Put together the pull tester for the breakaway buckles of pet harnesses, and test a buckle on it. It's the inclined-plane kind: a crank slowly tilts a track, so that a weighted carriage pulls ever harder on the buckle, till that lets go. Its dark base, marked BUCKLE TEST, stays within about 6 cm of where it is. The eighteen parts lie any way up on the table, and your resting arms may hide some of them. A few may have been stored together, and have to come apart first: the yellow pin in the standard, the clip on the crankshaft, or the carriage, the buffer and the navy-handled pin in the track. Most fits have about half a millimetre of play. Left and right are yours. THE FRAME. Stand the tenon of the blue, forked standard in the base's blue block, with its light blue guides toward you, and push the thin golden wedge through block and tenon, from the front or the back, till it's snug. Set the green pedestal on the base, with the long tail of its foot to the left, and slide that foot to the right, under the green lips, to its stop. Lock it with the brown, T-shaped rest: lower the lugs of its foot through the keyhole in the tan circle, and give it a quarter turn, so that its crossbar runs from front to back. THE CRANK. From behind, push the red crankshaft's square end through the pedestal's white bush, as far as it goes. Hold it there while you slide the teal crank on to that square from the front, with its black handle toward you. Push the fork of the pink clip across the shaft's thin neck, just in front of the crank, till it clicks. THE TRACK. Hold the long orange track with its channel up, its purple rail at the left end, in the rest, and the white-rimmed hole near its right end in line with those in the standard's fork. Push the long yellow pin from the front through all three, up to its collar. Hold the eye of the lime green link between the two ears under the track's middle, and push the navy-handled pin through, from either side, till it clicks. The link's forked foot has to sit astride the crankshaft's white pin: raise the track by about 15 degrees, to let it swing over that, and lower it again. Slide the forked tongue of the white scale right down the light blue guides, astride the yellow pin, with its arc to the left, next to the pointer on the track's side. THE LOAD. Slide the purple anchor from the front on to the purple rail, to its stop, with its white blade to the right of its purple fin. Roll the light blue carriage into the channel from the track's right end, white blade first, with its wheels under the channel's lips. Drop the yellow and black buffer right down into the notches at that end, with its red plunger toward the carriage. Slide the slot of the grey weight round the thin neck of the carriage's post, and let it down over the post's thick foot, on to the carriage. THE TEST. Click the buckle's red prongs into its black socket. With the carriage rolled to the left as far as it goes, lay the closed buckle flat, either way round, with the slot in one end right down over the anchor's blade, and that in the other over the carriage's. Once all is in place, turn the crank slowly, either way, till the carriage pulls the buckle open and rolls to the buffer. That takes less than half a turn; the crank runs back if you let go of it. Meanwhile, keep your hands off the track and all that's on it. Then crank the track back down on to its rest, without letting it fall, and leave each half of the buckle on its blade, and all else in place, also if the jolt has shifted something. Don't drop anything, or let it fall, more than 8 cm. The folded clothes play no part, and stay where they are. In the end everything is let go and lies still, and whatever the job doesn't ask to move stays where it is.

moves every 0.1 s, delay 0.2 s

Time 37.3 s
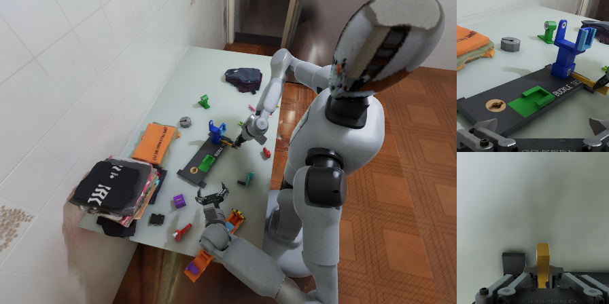C556 R507751431460588524451502413013e572654488 L481725357486542590596484523102e566677236

R501503502
R497501502e493491500
R497501503e492489500
R495499503
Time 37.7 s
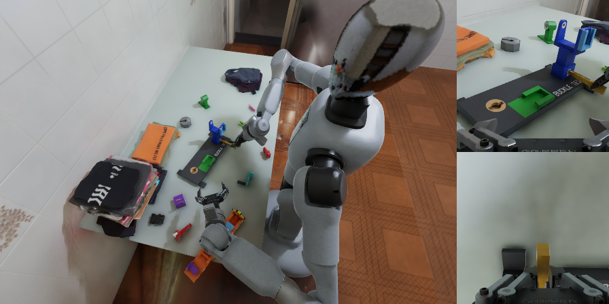C556 R507752432457587524452501412013e573655488 L481725357486542590596484523102e566677236

R498501502
R498501502
R496501503
R494500504e494491500
